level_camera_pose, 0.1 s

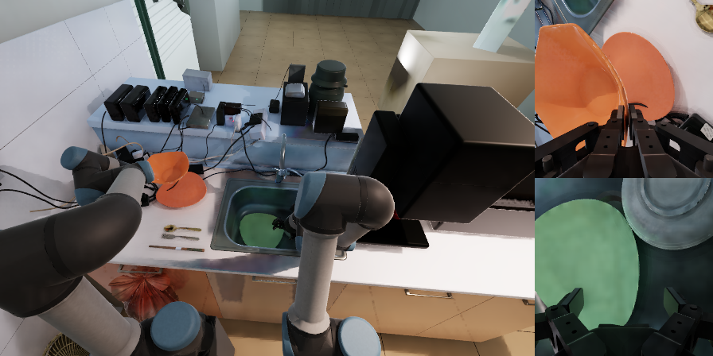R 99 1060 587, -32 93 15, 85 36 -38, 85. L -484 761 668, 38 82 43, -54 57 -61, 5. Camera 973, 2 74 67, 100 -2 0
R525765397468593515585536462085 L379690417538582543446557439005

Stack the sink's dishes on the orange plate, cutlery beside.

R526770397467593515585536462085 L379690417538582543446557439000
